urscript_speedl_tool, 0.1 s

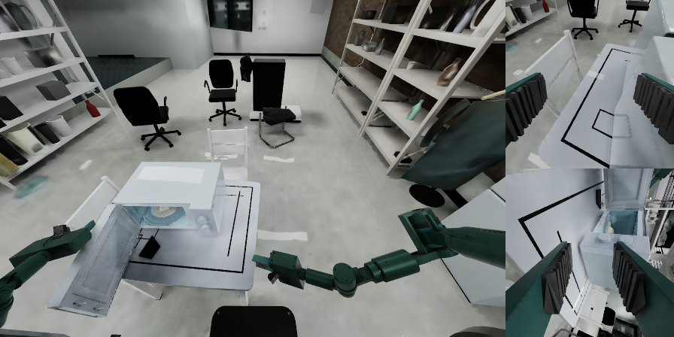R 15 713 235, -86 37 36, -34 -93 15, 34. L -683 626 331, -29 49 82, 94 0 33, 76. Base. Camera 877, 0 69 73, 100 1 0

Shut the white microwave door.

speedl(in_tool([0.000, 0.000, 0.000, 0.00, 0.00, 0.00]), a=5) # right
rq_move(149) # right
speedl(in_tool([-0.010, 0.034, -0.020, 0.03, -0.05, -0.04]), a=5) # left
rq_move(14) # left
set_base([0.000, 0.000, 0.00])
